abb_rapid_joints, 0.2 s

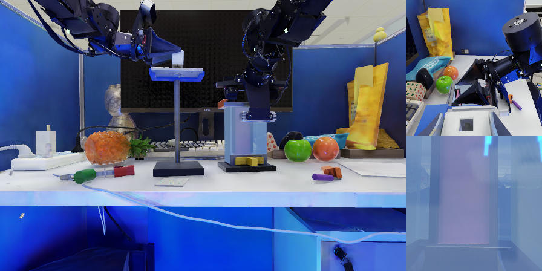R joints 21 117 91 0 12 -174, 580 -122 173, 88 11 -45, -13 99 0, 60. L joints -10 131 124 -13 72 20, 529 49 288, 12 -99 -10, -99 -12 0, 38. Camera -38 -13 99, 100 0 -2, 0 -100 -1
T_ROB_R: MoveAbsJ [21.3,116.7,91.1,-0.1,12.4,-174.5], vmax, fine, tool0;
T_ROB_R: g_MoveTo 59.7;
T_ROB_L: MoveAbsJ [-10.4,131.1,124.3,-12.8,72.1,20.5], vmax, fine, tool0;
T_ROB_L: g_MoveTo 37.9;

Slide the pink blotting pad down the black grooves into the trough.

T_ROB_R: MoveAbsJ [21.3,115.5,93.0,-2.7,12.1,-174.6], vmax, fine, tool0;
T_ROB_R: g_MoveTo 59.6;
T_ROB_L: MoveAbsJ [-10.4,130.8,122.7,-11.3,72.3,20.1], vmax, fine, tool0;
T_ROB_L: g_MoveTo 27.1;
